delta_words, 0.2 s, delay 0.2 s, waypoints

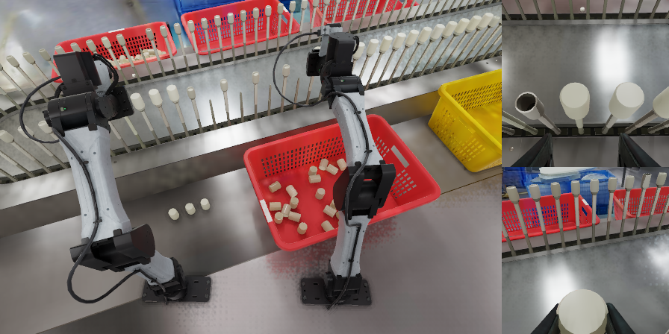R 197 504 728, -6 27 96, 100 0 6, 27. L -352 476 498, -24 63 74, 95 0 31, 43. Camera 874, -2 84 54, 100 2 0

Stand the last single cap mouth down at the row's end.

R left 21 up 34 near 63 tipaway 3 close 4 L right 0 tipaway 0 open 1
